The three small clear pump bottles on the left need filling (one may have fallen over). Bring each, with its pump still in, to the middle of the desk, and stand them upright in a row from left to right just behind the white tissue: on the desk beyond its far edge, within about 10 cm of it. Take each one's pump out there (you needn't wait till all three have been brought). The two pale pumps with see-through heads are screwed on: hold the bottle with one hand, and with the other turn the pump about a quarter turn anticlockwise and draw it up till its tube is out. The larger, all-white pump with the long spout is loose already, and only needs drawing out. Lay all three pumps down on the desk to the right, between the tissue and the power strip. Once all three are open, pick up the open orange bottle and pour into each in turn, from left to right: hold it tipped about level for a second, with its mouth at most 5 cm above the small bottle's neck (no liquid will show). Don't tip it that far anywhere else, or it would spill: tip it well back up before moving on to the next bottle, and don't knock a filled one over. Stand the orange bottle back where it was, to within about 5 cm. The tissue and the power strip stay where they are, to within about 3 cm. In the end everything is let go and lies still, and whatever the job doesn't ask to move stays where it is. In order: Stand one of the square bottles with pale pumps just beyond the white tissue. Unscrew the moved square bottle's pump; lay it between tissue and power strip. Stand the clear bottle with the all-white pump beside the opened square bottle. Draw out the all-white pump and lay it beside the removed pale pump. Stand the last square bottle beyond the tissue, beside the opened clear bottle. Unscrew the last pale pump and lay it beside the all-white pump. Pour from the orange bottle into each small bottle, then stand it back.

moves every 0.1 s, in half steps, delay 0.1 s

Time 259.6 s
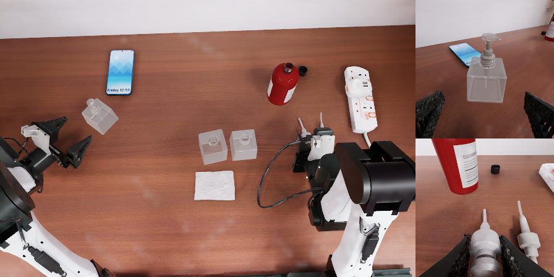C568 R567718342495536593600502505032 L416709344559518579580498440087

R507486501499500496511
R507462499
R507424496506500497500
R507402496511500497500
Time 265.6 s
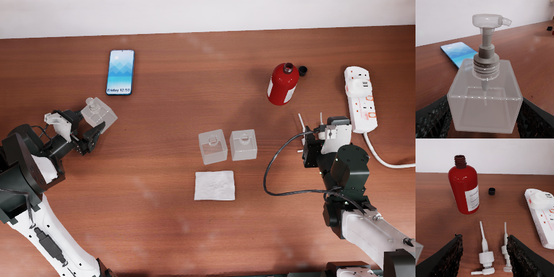C568 R568694338495536593600500505047 L424716355560518578579501439061

R475494500490510507500 L510472499497508497493
R451488499480520514500 L513442496497518497490
R458476503489522514500 L513438496503518500490
R462466507490532518500 L531432486516524507490
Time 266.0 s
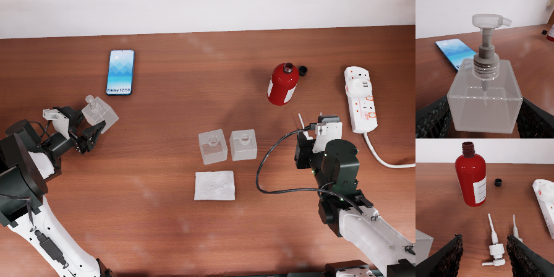C568 R562695337495545589600502505047 L425714355563521574577491437061

R458478503480540520500 L550424479521530510490
R448478501479540521506 L568422472525532511490
R456474507486542523506 L575424470531530514490
R465490507486542520500 L578444462527528510490
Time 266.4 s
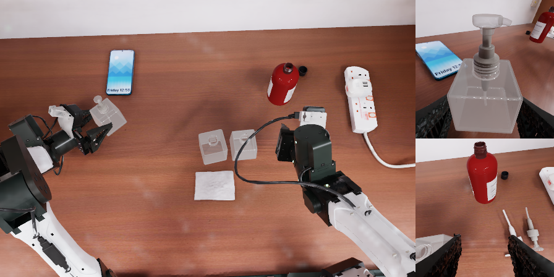C568 R552691337501557582599509493051 L433709352571522566569489429061

R463502503484538518500 L582464452518526504490
R460504503484536518500 L582472449517526503490
R458504503484536518500 L585472449516524501490
R469504506491528514500 L561470462516520501490
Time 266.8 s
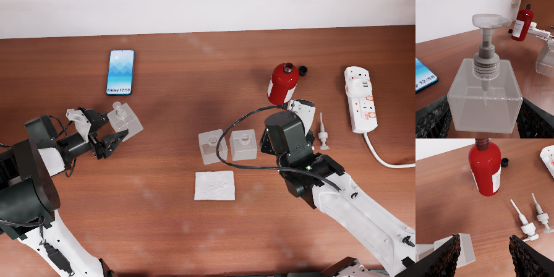C568 R545690337508567573596514477052 L446708346579521558561493421061

R467508504491528514500 L559470463514518500490
R463512500486528511500 L564472459514520500490
R451514501482528513500 L579474452511522500490
R462512504492524511500 L559474463511518500490
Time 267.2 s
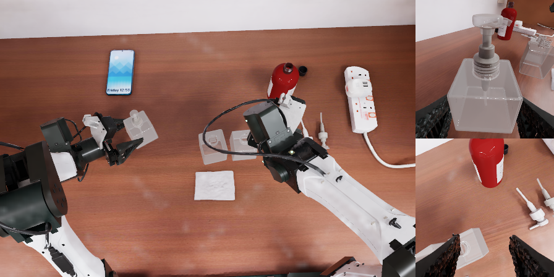C568 R539690336511575565593516466052 L457707341583521551553494416061

R460512503490526513505 L558476465513518499490
R455516497483528511505 L562482463511518497490
R445516501483528514500 L574486458508520497490
R431520501480532517500 L576496460503524497490
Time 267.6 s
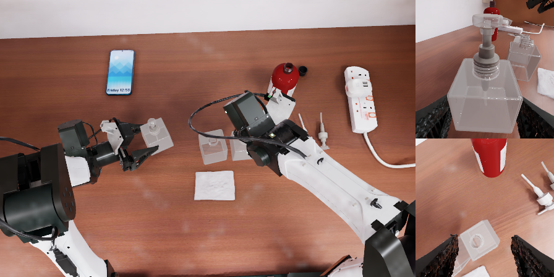C568 R532690336514581557587517455056 L468707336588520544545499411061

R424522497475534520500 L574506469503526497490
R438522500483528517500 L550504479504520499490
R435524497482530518505 L537520489503518497490
R428526493475532520505 L531530497506520497490
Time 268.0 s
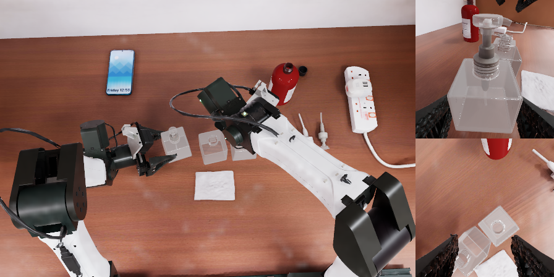C568 R523690337513588545579517442057 L479709332592520533534497406061

R409530494470536521500 L528534500508516497490
R404536491467538524500 L520528497511512497490
R405538490466538523500 L508512497510508496490
R404538489465540524500 L503502497506506497490
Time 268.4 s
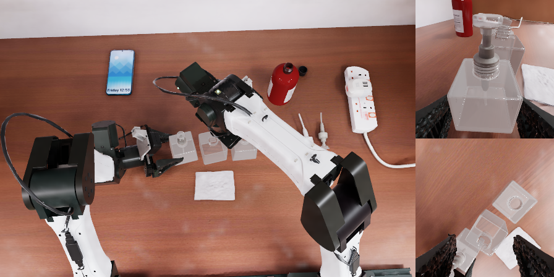C568 R511690337510595528568514428060 L483715332594519527528497404061

R405542487463538523505 L501502496
R404546483463538523505 L501502496
R411556479470532516500 L501502496
R421562474476524510500 L501502496
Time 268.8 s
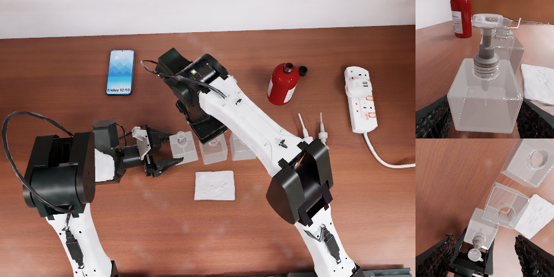C568 R497692337501599510553508415065 L483715332595519527527498404061

R443556474482516501500 L501502496
R459556476486510497500 L501502496
R469556480489508494500 L501502496
R476558482490506493500 L501502496
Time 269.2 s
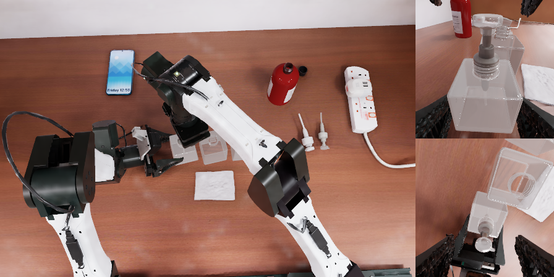C568 R489697335496600503547504412065 L483715332595519527527498404061

R479558479492504492500 L501500496
R486550483493504490500 L501500496
R490548484494502492500
R490552487494502492500
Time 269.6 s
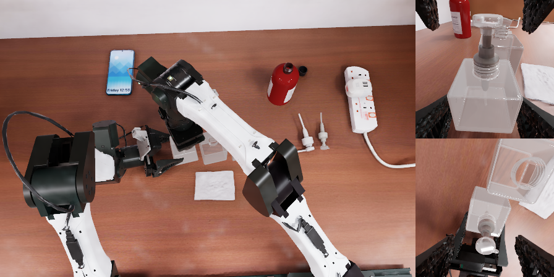C568 R486700333497600501546503411065 L483716332595519526527500404061

R494554483493502490500
R493560482493502490500
R493564482493502490500
R497558480493502490500
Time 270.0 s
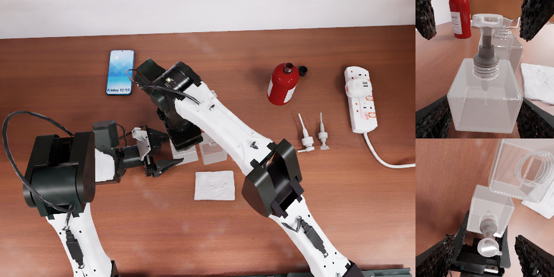C568 R485701333496600502545503411065 L483716332595518526527500404061

R500550483493502490500
R500542483493502490500
R499538484494502492500
R499538484494502492500
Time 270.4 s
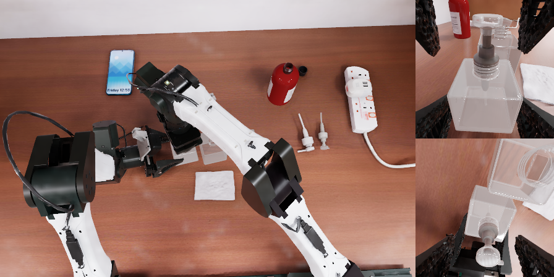C568 R485703333497600501545502411065 L483716332595518526526500404061

R499538484494502492500
R499538484494502492500
R499538484494502492500
R499538484494500492500
R499538484494500492500
R500536486494500492500
R503536489494502492500
R504536490494502492500
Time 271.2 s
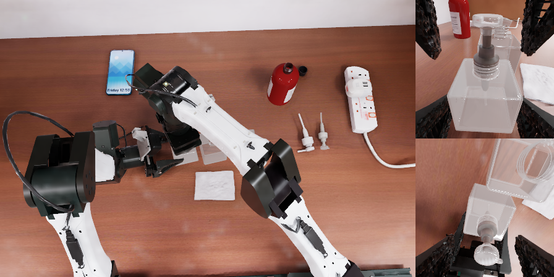C568 R484703332497600501545502411065 L483716332595518526526500404061

R504536490494502492500
R504536490494502492500
R504536490494502492500
R504536490494500492500
R504536490494500492500
R504536490494500492500
R504536490494500492500
R504536490494500492500
R503532492496500493500
R500520494
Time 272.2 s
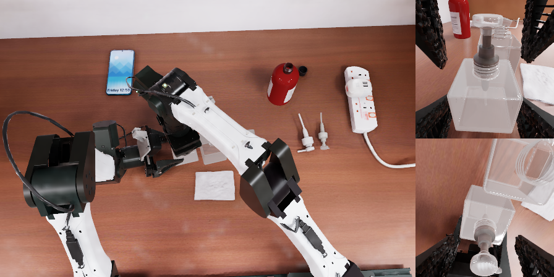C568 R485706332499600499545499411065 L483716332595518526526500404061

R499506499
hold
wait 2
R506502506501502499493 L500504500
R508504508501502499493 L499508501
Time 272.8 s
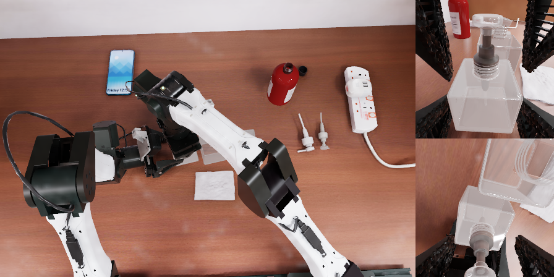C568 R485708331500600498545498411063 L483716332595518526526499404061

R508504508501500499486 L499508501
R508502506501500499486 L499508501
R507500507501500499486 L499508504
R508498508501500499486 L499508504
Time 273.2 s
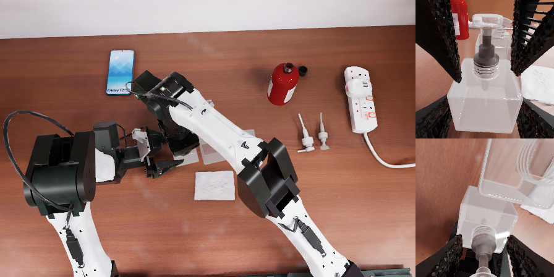C568 R485709331501600498545498411045 L483715331595517525525499403061

R507496507503500500486 L499508504
R507496507503500500486 L499508504
R508496508501500499486 L499508504
R508494506501500499486 L499508504
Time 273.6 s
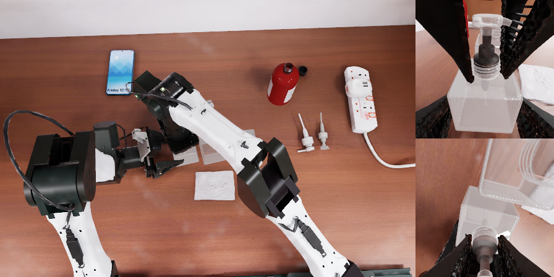C568 R485709331500600498545498411025 L483716331595517525525500403061

R507494507503500500487 L497508506
R506494508503500500493 L499508504
R508494506501500499493 L499508504
R508494506501454499493 L499508504
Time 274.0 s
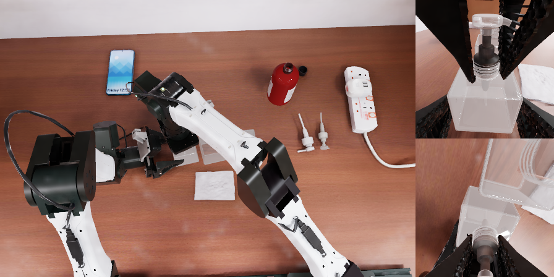C568 R485709331500600498545498411023 L483716331595517525525500403061

R508494506501406499490 L499508504
R507494507503364500490 L497508503
R507494507501344501490 L497508503
R507494507503334500490 L497506503
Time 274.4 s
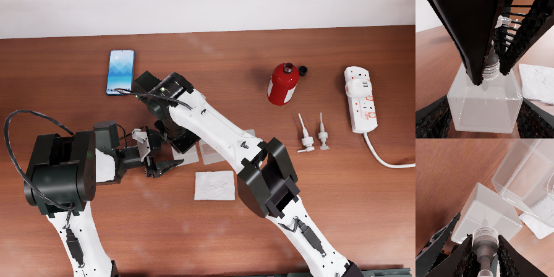C568 R485709331501600498576498435023 L483716331595517525525500403061

R504494507503326500490 L497506503
R504494507501324501490 L499506501
R503494508503324503490 L500506503
R497464511506372506490 L499506501
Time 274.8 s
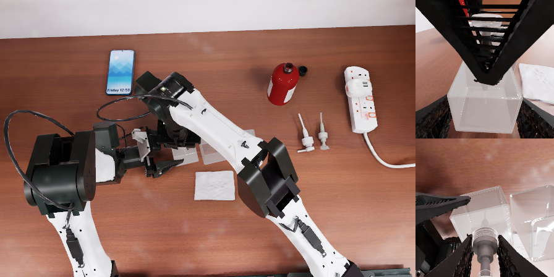C568 R485709331503600498600498509023 L483716331595517525525501403061

R493436513508420508490 L499506501
R490440513507458510490 L499506501
R492424511513478516490 L499506501
R499416504513486516490 L499506501
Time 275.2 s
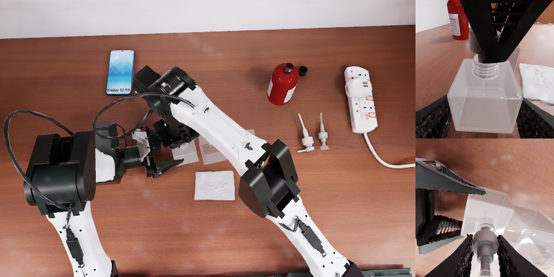C568 R485704331501600500588498548023 L483716331595517525525501403061

R500420503513490516490 L499506501
R508394494521494524490 L499510501
R517380486530494533490 L499514501
R517390486524496527490 L499514501
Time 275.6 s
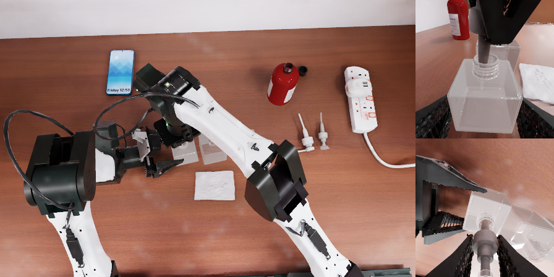C568 R485699331496600506586500550023 L483716331595517525525501403061

R528390475527496530490 L499514501
R534408469531496534490 L499514501
R565428469528500523490 L499514501496496501490
R581430482528504517490 L499514501496496501490
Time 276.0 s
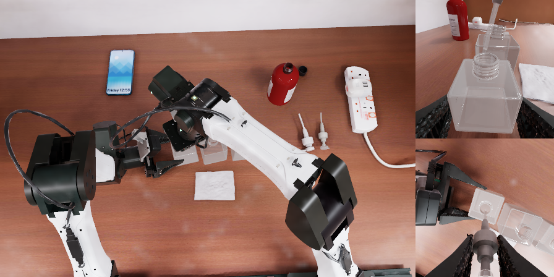C568 R489688327481596520586506551023 L483716331596516525525501403061

R588442497530508513490 L499514501494496503490
R574458506523508506490 L499514501494496503490
R578460510523510503490 L499506501494496503522
R581460510527510507490 L499500501494496503522
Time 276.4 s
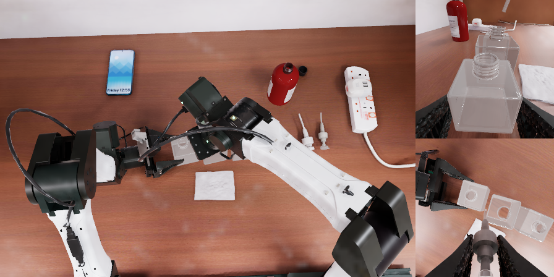C568 R500684325477592531588506548023 L483716332596516525525501403064

R596458509530512507490 L499492501496496504514
R575454507525508506490 L499484501
R574456509525508506490 L489462500
R579462509527508504490 L479440499508502500500
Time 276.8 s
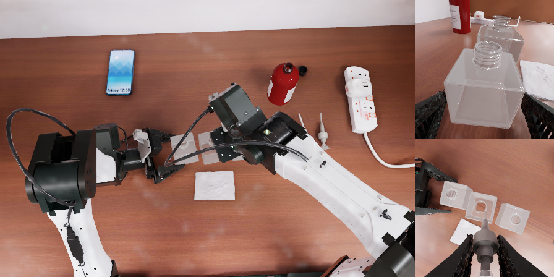C568 R512681325477588542590503542023 L483718331595519526527494404081

R598464504528512503490 L469424503514502500500
R572460504525508503490 L470428516528500500500
R572464504525508503490 L459420521538502501500
R578474507527510504490 L452416514530502501500
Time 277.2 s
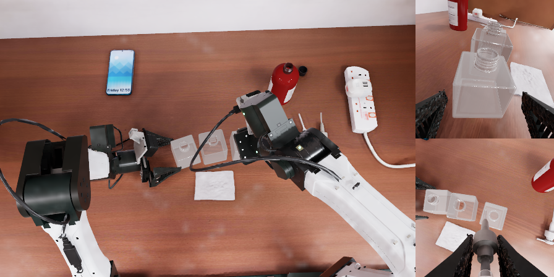C568 R524679326478582553593501537023 L481715327595522523527485405081

R592478504528512503490 L443408514538502504500
R586490507533512504490 L432406520548504514506
R578508510534512503490 L422410515548506523506
R566520507527510501490 L422424518552506530500
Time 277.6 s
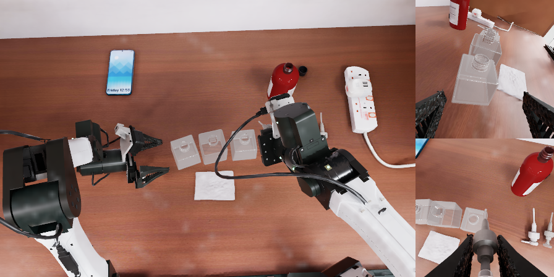C568 R537679328479572567596501529023 L473707324595525520527474407085

R555538507523512500490 L419436515554508534500
R544546513525512500490 L417442507544508535500
R544560513525514500490 L411446504537506537500
R544568513523514500490 L435458508535506530500
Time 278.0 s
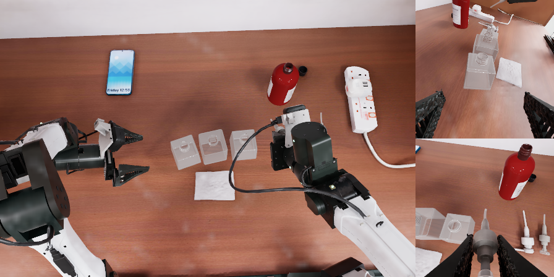C568 R544687331482560578598501522023 L462700323592534519526482405086

R544576513521516499490 L460466511531506523500
R542582511517516497490 L480472511525504514500
R534560506510512496490 L484470513523502509500
R534560506511514497490 L487468516521500507500
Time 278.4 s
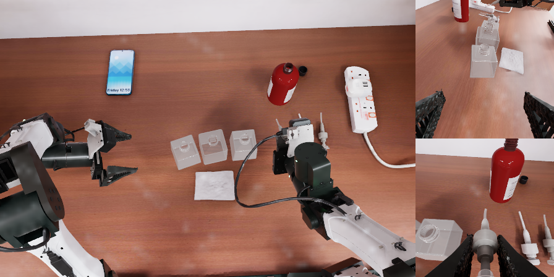C568 R548700334487548586599501515023 L457699322590540519525490404086

R533556516521516501490 L487466516520498506500
R535568510516518499490 L489466517520498506500
R535582501501514496490 L489466517520498506500
R531568509500510497490 L489466517520498506500
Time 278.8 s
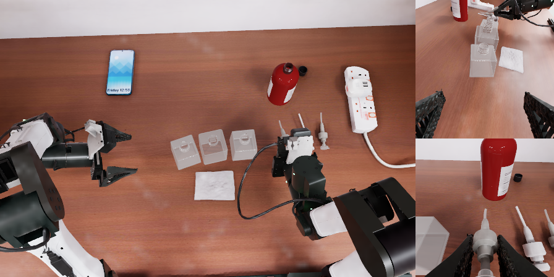C568 R551710336491538592600501509023 L457699322589541518524491403086

R524556510499506499490 L489466517518498504500
R514548511 L487466518518496504500
R506518514 L487466518520496506500
R503504514 L487466518518496504500
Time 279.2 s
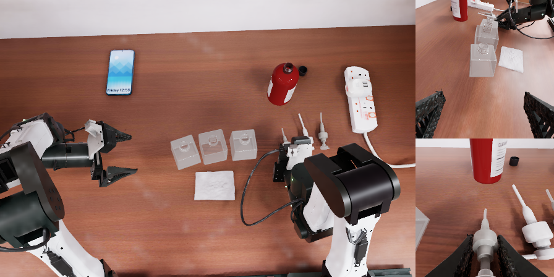C568 R554720337495538592600501505023 L457699322589541518524491403086

R506500508500500500519 L487466516518496504500
R504500507499500499519 L487466516518496504500
R504480507501500499513 L489466514518498504500
R504458507 L490466516517498503500
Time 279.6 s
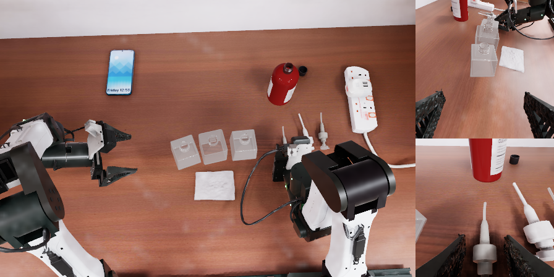C568 R554722337495540591600500505040 L456699322589541518524492403086

R503424520510500501500 L490466516518498504500
R503404528511500503500 L489466517518498504500
R504400550523496503520 L487466516518496504500
R504402566534492506520 L487466516518496504500
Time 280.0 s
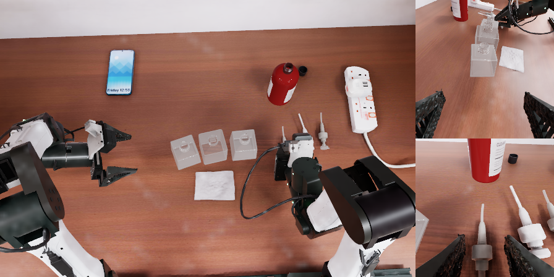C568 R555716337496543590600500504046 L456699322589541518524491403086

R501426564528490503510 L490466516518498504500
R499446555524488501528 L490466516518498504500
R497460551521488499528 L489466517518496504500
R500470548518488499513 L487466516518496504500
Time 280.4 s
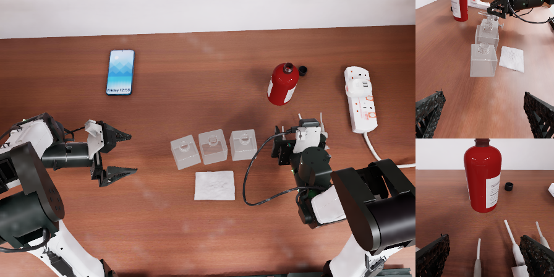C568 R556707345493531595600502506081 L456699322589541518524491403086

R499474541517490497500 L487466516518496504500
R499472538516490499500 L490466516517498503500
R499474533514492497500 L490466516517498503500
R501472533514492497500 L490466516518498504500
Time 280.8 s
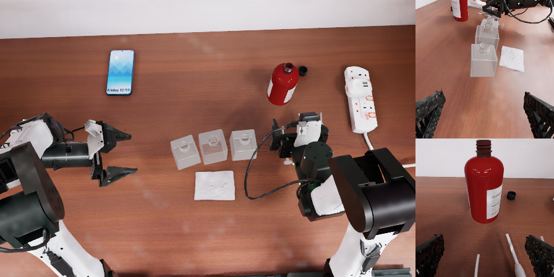C568 R556706350490526596599502510088 L456699322589541518524492403086

R501472533514492497500 L489466517518496504500
R501472533514494497500 L487466516518496504500
R501474527513494499500 L487466516518496504500
R501476521511496497500 L489466517517496503500
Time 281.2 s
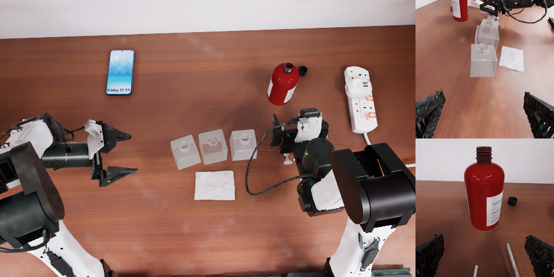C568 R556705353488522597599502512088 L456699322589541518524491403086

R503476517510496499500 L490466516518498504500
R501476516508496497500 L490466516518498504500
R504476516508498497500 L487466516518496504500
R504476516508498497500 L487466516518496504500
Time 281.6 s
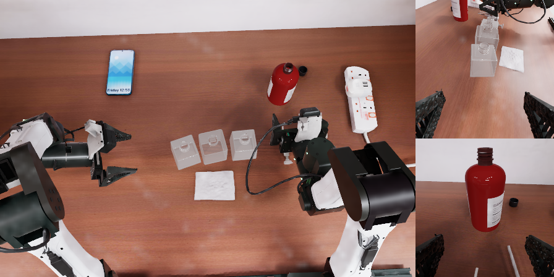C568 R556705353487522597599502513088 L456699322589541518524491403086

R504476516508498497500 L489466517518496504500
R504476516508498497500 L490466516517498503500
R504476516508498497500 L490466516517498503500
R504476516508498497500 L487466516517496503500
R501480513507498499500 L489466517518496504500
R499484507 L489466517518498504500
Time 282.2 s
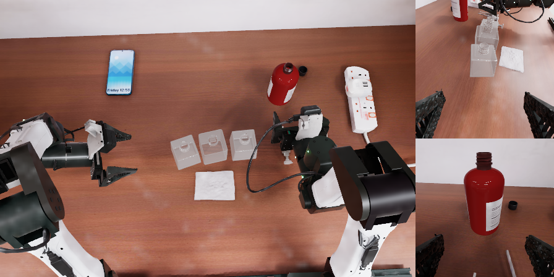C568 R556704354487520597599501513088 L456699322589541518524491403086

R499488504 L490466516518498504500
R500488503 L487466516518496504500
R500488503 L487466516518496504500
R501490504 L489466517518496504500
R501488504 L490466516518498504500
R503488503 L490466516517498503500
R501490501 L487466516517496503500
R501490501 L487466516517496503500
R500490503 L489466517518496504500
R501490501 L490466516518498504500
R501490501 L490466516517498503500
R501490501 L489466517517496503500
R501490501 L489466517518496504500
R501490501 L489466517518496504500
R497492531 L489466517517496503500
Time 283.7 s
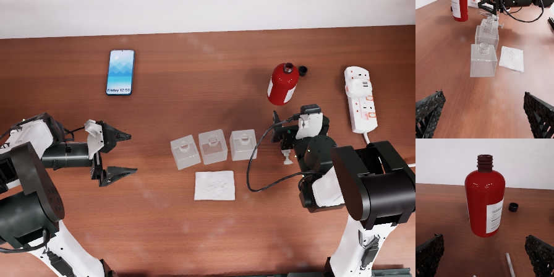C568 R556703355486520597599501514088 L456699322589541518524492403086

R493496561 L489466514517496503500
R493500561 L489466514517496503500
R493522558 L490466516517498503500
R493532558493500499500 L490466516517498503500
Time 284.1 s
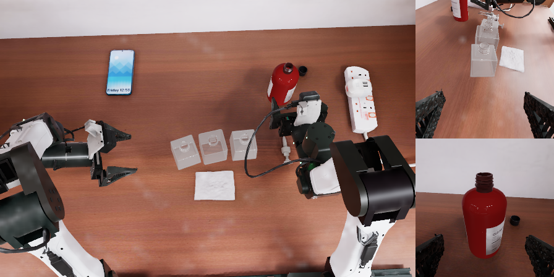C568 R555700364486515598599501514088 L456699322589541518524492403086

R493530552 L490466516517498503500
R494526545 L489468517518496504500
R496526538 L489468517518496504500
R496526533 L489466517518496504500
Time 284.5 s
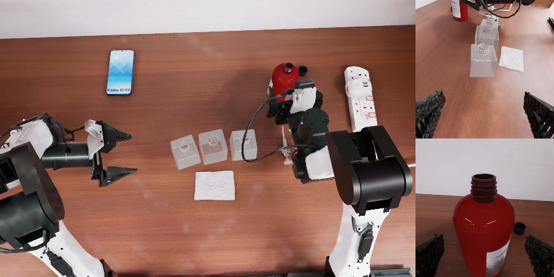C568 R554701373486516598599501514088 L456699322589541518524492403086

R497528525 L489466514517496503500
R499528518 L489466514517496503500
R499528516 L489466514517496503500
R499526516 L490466516517498503500
